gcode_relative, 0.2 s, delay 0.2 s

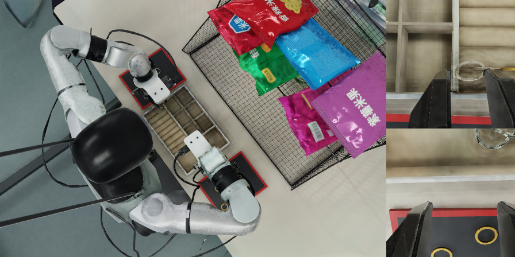R 187 -105 49, 3 6 -100, 100 -3 3, 37. L 185 114 56, -1 -58 -82, -100 -1 2, 18. Camera 74 -173 1220, 12 15 -98, 79 -61 0

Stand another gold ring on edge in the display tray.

T1 G91 G1 X3.9 Y-9.1 Z-4.3 A-4.7 B0.4 C0.1 S37.4
T2 G91 G1 X-4.3 Y-2.8 Z-3.9 A-4.7 B0.1 C-0.3 S12.8
